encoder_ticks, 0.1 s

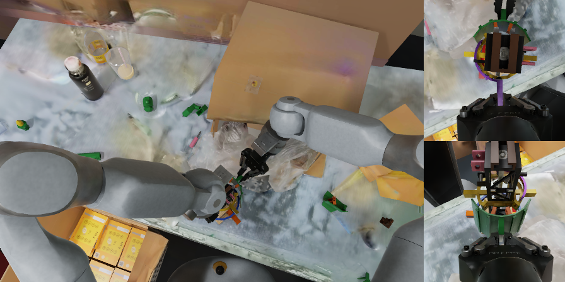R joints -148 -59 84 88 40 7 -59, 390 -59 139, -33 39 -86, 77 64 0, 9. L joints -62 -76 111 -123 -159 32 -27, 290 55 179, 0 -1 -100, -71 -71 0, 11. Camera 151 36 1158, 34 -1 -94, -4 -100 0
369,1382,3002,3053,2508,2131,1381,9,1338,1179,3312,653,237,2412,1735,11

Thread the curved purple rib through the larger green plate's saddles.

367,1377,3003,3055,2506,2130,1384,0,1338,1179,3312,653,237,2412,1735,0
